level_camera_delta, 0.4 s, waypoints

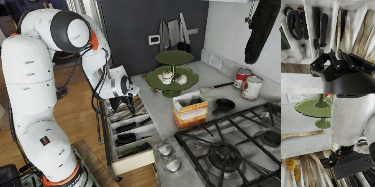R -122 671 762, 13 99 2, -33 2 94, 31. Camera 584, -6 56 82, 99 11 0

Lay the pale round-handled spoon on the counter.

R500505517502497500499
